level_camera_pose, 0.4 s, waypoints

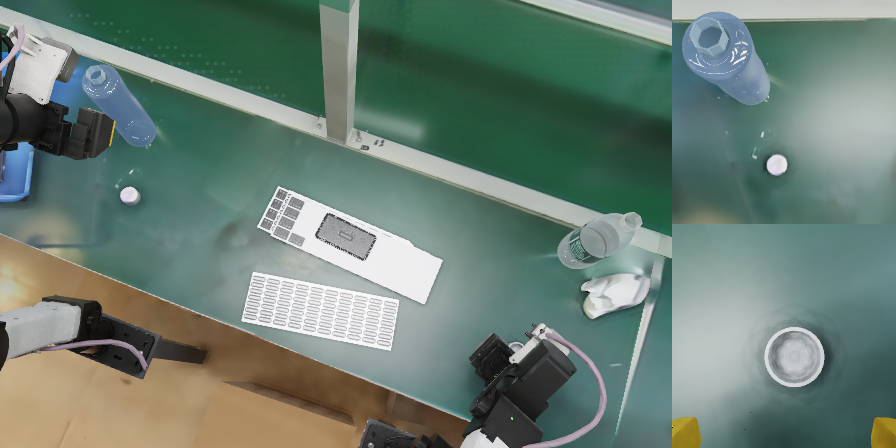R 291 960 31, 33 87 36, 74 0 -68, 65. L -364 710 353, 18 86 48, 94 0 -35, 94. Camera 1031, 0 96 27, 100 0 0
R573740258533587536574500432065 L409677338518586548594500465094

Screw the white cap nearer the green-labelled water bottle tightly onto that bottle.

R576746260533587536574500432065
